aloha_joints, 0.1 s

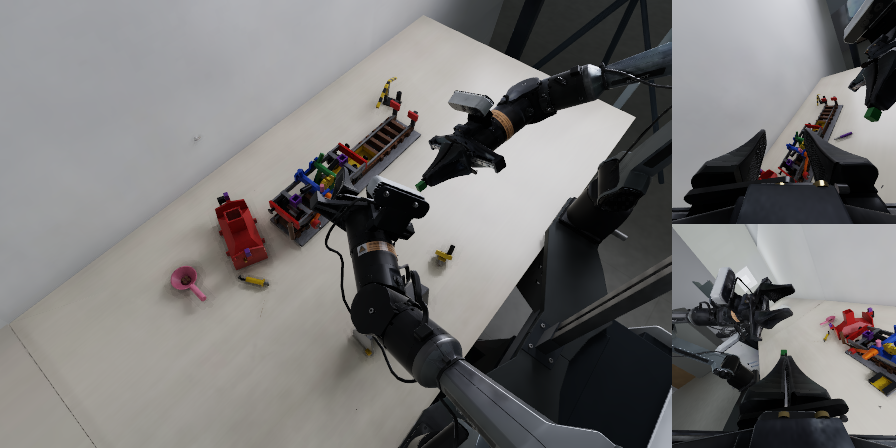R joints 23 86 -41 -77 -55 83, 254 -9 261, 22 95 -21, 80 -30 -52, 2. L joints -15 72 -35 55 -33 -14, 322 104 301, 72 -68 -15, -64 -56 -53, 50. Camera 103 413 797, 34 -40 -85, -76 -65 0
[-0.260, 1.256, -0.606, 0.965, -0.585, -0.248, 0.50, 0.395, 1.493, -0.707, -1.343, -0.966, 1.446, 0.02]

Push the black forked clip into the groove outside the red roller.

[-0.249, 1.245, -0.579, 1.082, -0.683, -0.149, 0.50, 0.395, 1.493, -0.707, -1.343, -0.966, 1.446, 0.00]
